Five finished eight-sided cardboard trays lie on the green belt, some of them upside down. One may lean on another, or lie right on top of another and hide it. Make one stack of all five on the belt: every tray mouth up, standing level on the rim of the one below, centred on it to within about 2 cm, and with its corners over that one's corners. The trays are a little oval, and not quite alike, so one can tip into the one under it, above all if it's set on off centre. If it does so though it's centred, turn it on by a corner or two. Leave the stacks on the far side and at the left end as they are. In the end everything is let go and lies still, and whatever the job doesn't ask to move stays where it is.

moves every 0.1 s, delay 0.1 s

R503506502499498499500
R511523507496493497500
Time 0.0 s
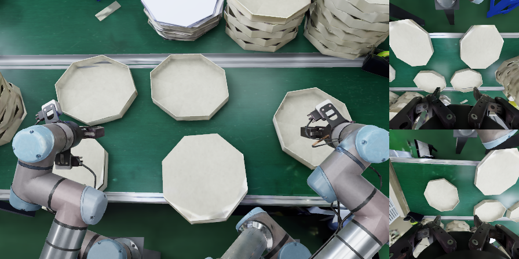C568 R596734343500588548400499500087 L415733345502587549400501503088

R521548515491486494500
R530579522486477491500
R535609525481468489500
R534635524477459488500
R524611518481466491500
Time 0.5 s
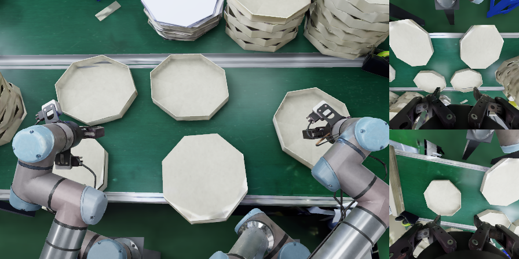C568 R603751348499592538402506483087 L415733345502587549400501503088

R518623512480462491500
R510629504479460491500
R505603501483468493500
R500608495482465494500
R496603489483466495500
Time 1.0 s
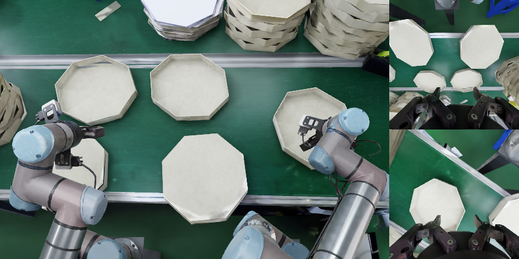C568 R608787352498598517417508445087 L415733345502587549400501503088

R493597485483467496500
R493579485486473497500
R494554489491481498500
R496532493494488499500
R498517496497494499500
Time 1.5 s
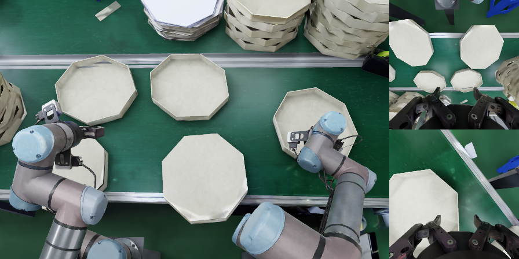C568 R607813348499600502437501422087 L415733345502587549400501503088

R499508498499497500500
R499504499
R499502499
hold
hold
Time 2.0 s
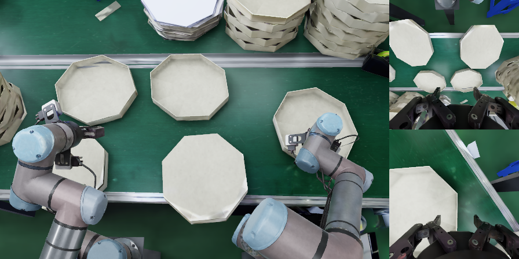C568 R607816348500600500440500420087 L415733345502587549400501503088

hold
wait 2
R501505501500500500460
R501511501500500500460
R501516501500500500460
R500519501
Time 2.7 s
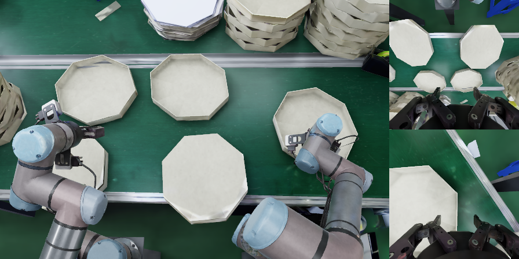C568 R607817348500600500440500420079 L415733345502587549400501503088

R500520500500500500464
R500519500500500500479
R500517500500500500488
R500516500499500500488
R500514500
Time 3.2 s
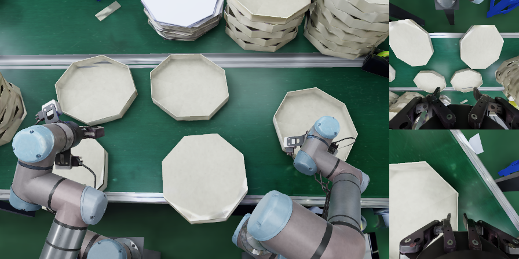C568 R607823348500600500440500420035 L415733345502587549400501503088

R499513500
R499512500
R499511500
R499510500
R500509500
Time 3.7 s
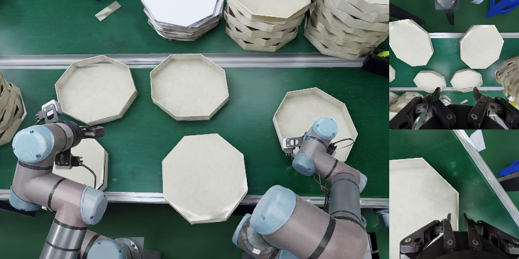C568 R607826348499600500440499420035 L415733345502587549400501503088

R500508500
R500507500
R500507500
R500506500
R500506500
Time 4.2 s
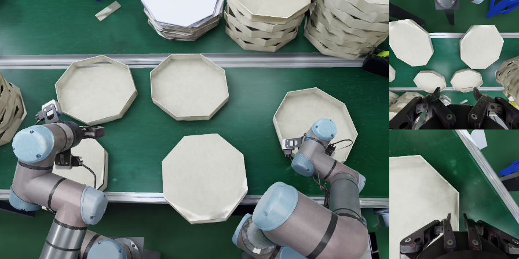C568 R607829348499600500440499420035 L415733345502587549400501503088

R500505500
R500505500
R500505500
R500505500
R499504500
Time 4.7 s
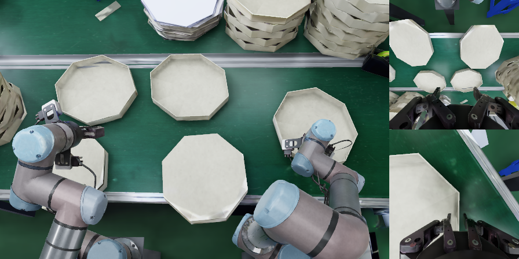C568 R607830348499600500440499420035 L415733345502587549400501503088

R499504500
R499504500
R500505500
R500504500
R500504500500500499465
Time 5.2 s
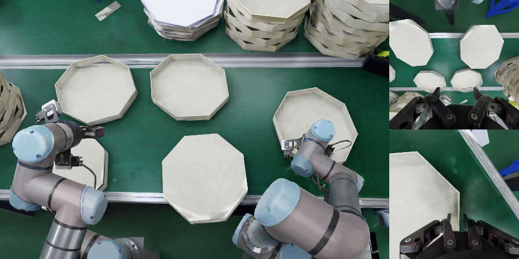C568 R607831348499600500440499420035 L415733345502587549400501503088

R500502499500500499465
R500502499500500500465
hold
R500501500500500500481
R500500500500500500495
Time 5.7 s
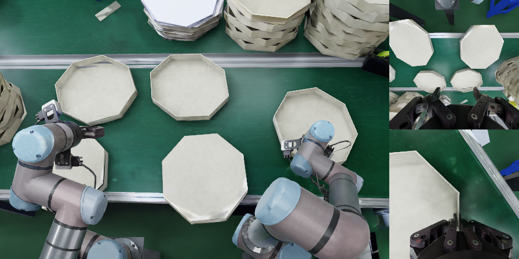C568 R607832348500600500440500420005 L415733345502587549400501503088

R500500500500500500495
R500500500500500500495
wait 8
R500477500
R500454500
R487438498
R475430496
R462428494
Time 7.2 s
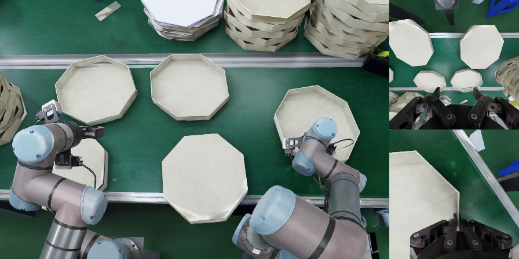C568 R606824347500600500440499420005 L415733345502587549400501503088

R454429492
R450429491
R448430490
R447430489500500499495
R446430489
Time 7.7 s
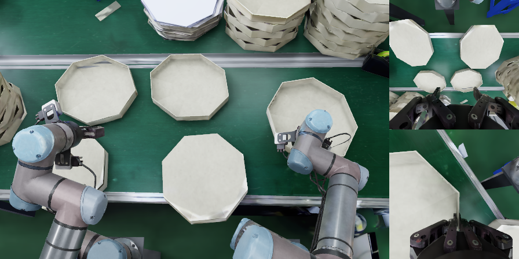C568 R593803345500600499440499420005 L415733345502587549400501503088

R446430489
R446430489
R459446491
R472463494
R485478496
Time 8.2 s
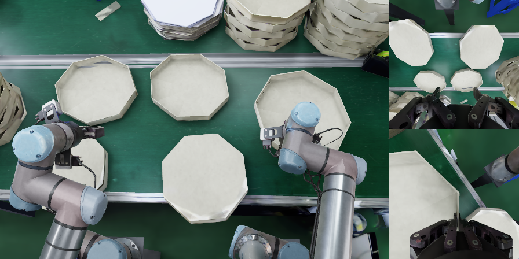C568 R577784341500600499440500420005 L415733345502587549400501503088

R493488498
R497493499
R498496500
R499497500
hold
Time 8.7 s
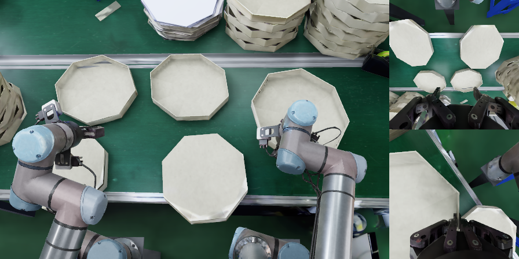C568 R574780340500600499440500420005 L415733345502587549400501503088

hold
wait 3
R499500505
R494497517
R485494537500501500495
R471492560
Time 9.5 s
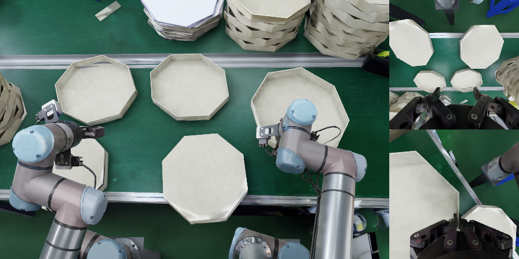C568 R574779343501600500440500420005 L415733345502587549400501503088

R454493583501503500495
R433498603501504500495
R441500585501503500495
R421509594500504500495
R399520599500504500495
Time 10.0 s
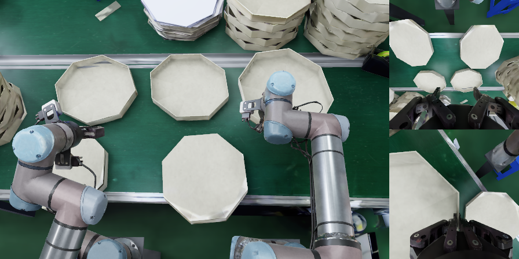C568 R560777365501600500438501422005 L415733345502587549400501503088

R414519579500503500495
R390532584500504500495
R415527559
R390540562500503500495
R415532544
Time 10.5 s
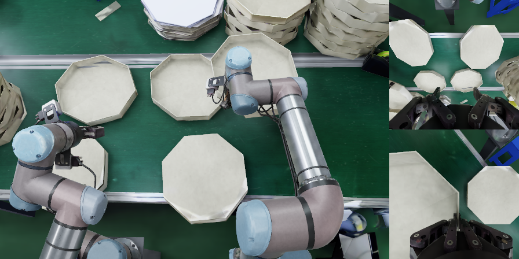C568 R532783389501600500435501424005 L415733345502587549400501503088

R389545546500503500495
R370557542500503500495
R391549531
R380557525500503500495
R383559515500503500495
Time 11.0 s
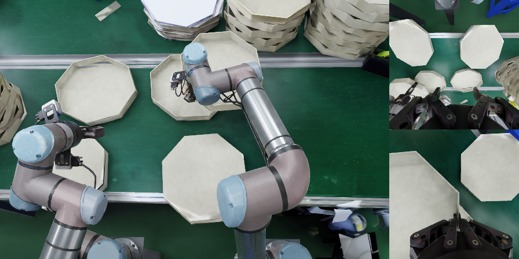C568 R499796402501600501433501426005 L415733345502587549400501503088

R409547509
R416545504
R436535500
R456525499
R472516499
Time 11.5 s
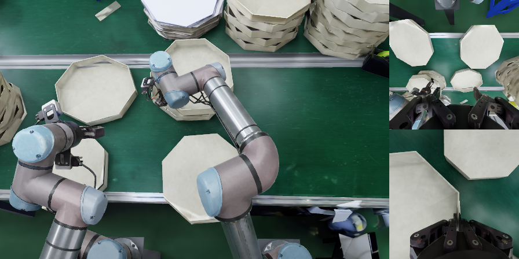C568 R471810404501600501431501427005 L415733345502587549400501503088

R485510499
R493506499
R496504499
R498502500
hold
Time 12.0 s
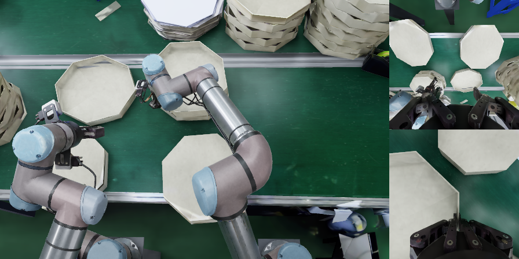C568 R466813403501600501431501427005 L415733345502587549400501503088

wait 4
R501502499
R501505500
R500506500
R500508500500501500495
R500508500
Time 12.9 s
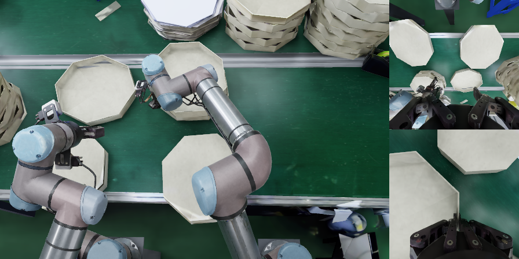C568 R466814403501600501431501427005 L415733345502587549400501503088

R500508500
R500508499
R500507499
R501506499
R500506499
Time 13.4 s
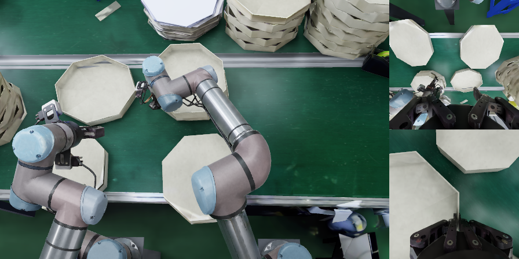C568 R466816404501600501431501428005 L415733345502587549400501503088

R500506500
R500505500
R500505500
R500505500
R500505500
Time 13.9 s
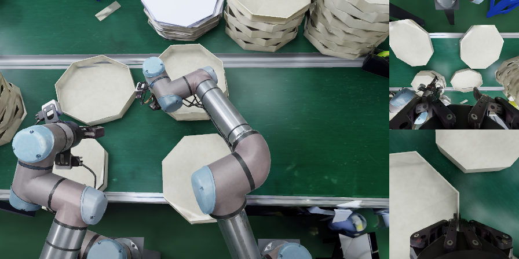C568 R466817404501600501431501428005 L415733345502587549400501503088

R500505499
R500505499
R500505499
R500505499
R500504500500501500519
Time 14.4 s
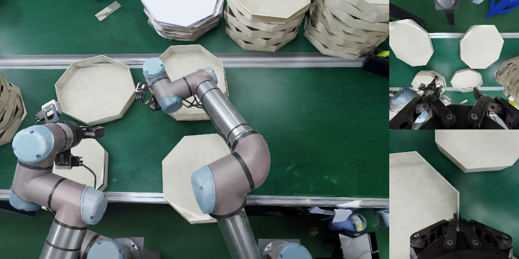C568 R466818404501600501431501428005 L415733345502587549400501503088

R500503500500501500519
R500502500500500500519
R501501499500500500519
R501501499500500500507
hold
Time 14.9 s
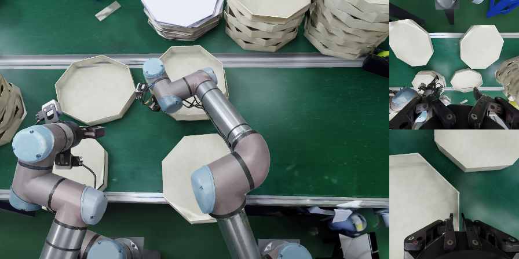C568 R466819404501600501430501428023 L415733345502587549400501503088

hold
hold
hold
hold
R500498501
hold
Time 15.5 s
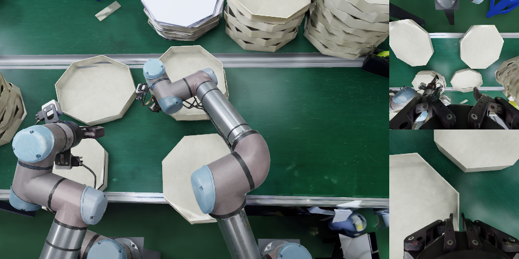C568 R466820403501600500430501428024 L415733345502587549400501503088

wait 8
R500486500
R500471500
R500456500
R500446500
R514438503
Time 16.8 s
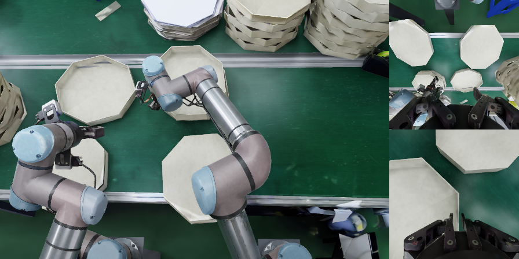C568 R466814404501600500430501428024 L415733345502587549400501503088

R528432507
R542428511
R550425513
R541442510
R543442511
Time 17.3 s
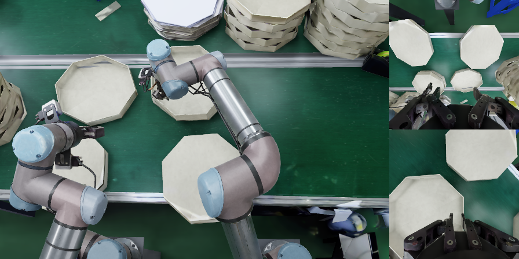C568 R474794406501600500430501428024 L415733345502587549400501503088

R545440511
R550435513
R554429514
R543444511
R544443511
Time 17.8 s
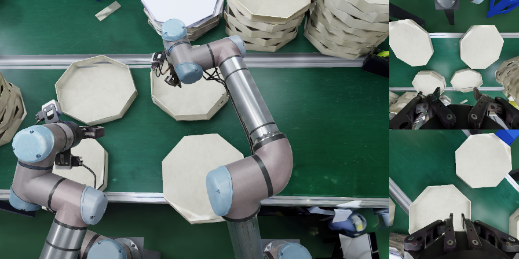C568 R488775410501600500430501428024 L415733345502587549400501503088

R546441511
R550435513
R555429514
R543445511
R530463507
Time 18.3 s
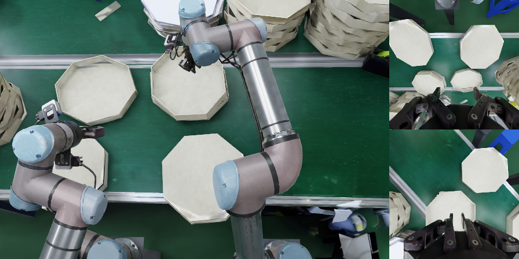C568 R502756415501600501430501428024 L415733345502587549400501503088

R517481504
R508491502
R504497501
R502500501
hold
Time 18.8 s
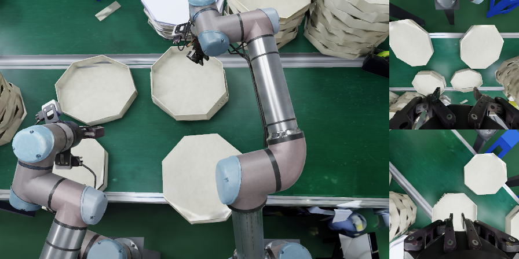C568 R508749416501600501430501428024 L415733345502587549400501503088

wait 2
L500500502
L499500509499499500500
L497500521497498501500
L494501535495496502500
L491504551493495502500
L485510566490493502500
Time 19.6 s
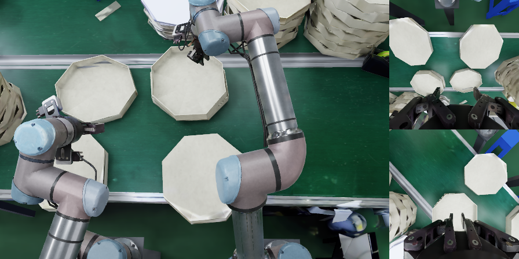C568 R508749416501600501430501428024 L414733349501588547400500502088

L478518581488492502500
L469529593487491502500
L458542603486490502500
L447556610485489501500
L455548586488491500500
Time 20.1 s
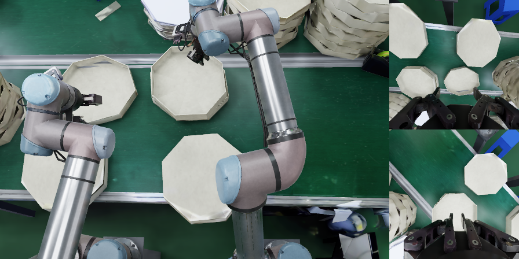C568 R508749416501600501430501428024 L406739373495594535400498493088

L446560586487491499500
L435574585487491499500
L446562566490493499500
L434577568489492498500
L425590566488491497500
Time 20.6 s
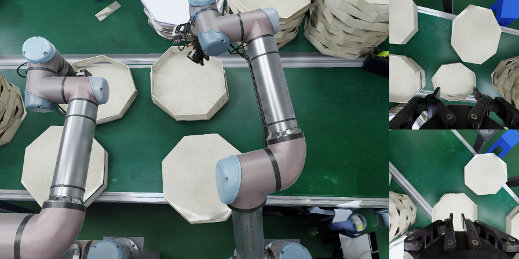C568 R508749416501600501430501428024 L389758398493597522401497484088

L438574551491493498500
L429587550490492497500
L424596544490492497500
L439578533492494497500
L434586529492493497500
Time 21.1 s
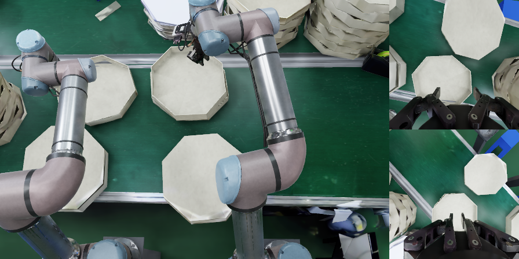C568 R508749416501600500430501428024 L368783414495599511403498476088

L435587523492493496500
L436587518492493496500
L442580513493494496500
L455562508495496497500
L470542505497497498500
